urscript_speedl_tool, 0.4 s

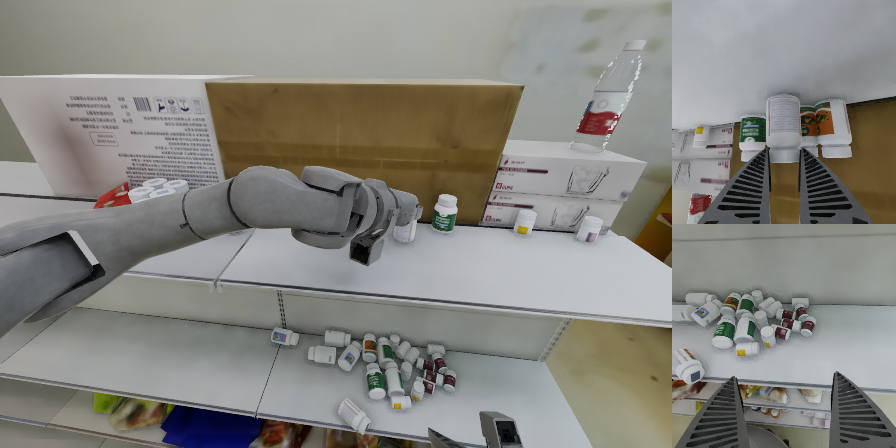R 282 725 292, -1 74 67, 100 2 -1, 119. L 159 270 537, 51 38 77, -83 -2 56, 38. Base. Camera 855, 0 50 86, 100 0 0

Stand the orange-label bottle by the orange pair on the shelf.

speedl(in_tool([0.000, 0.000, 0.000, 0.00, 0.00, 0.00]), a=5) # right
rq_move(3) # right
speedl(in_tool([-0.002, -0.001, 0.002, 0.00, -0.01, 0.00]), a=5) # left
rq_move(147) # left
set_base([0.000, 0.000, 0.000])
